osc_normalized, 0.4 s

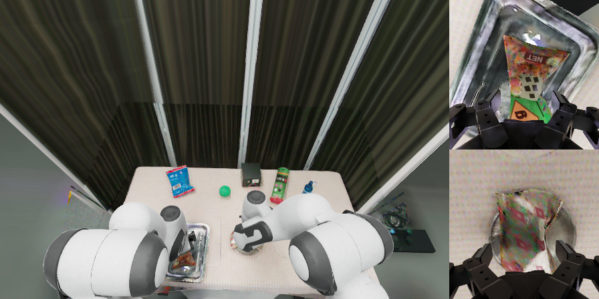R 410 -58 52, -1 -1 -100, -100 -5 1, 85. L 319 239 57, 1 0 -100, -47 88 -1, 68. Camera -58 32 1149, 67 5 -74, 9 -100 2

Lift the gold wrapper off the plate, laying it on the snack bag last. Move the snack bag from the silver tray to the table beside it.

[-0.003, -0.005, -0.059, 0.000, 0.000, 0.000, -1.00, 0.001, 0.002, -0.084, 0.000, 0.000, 0.000, -0.60]
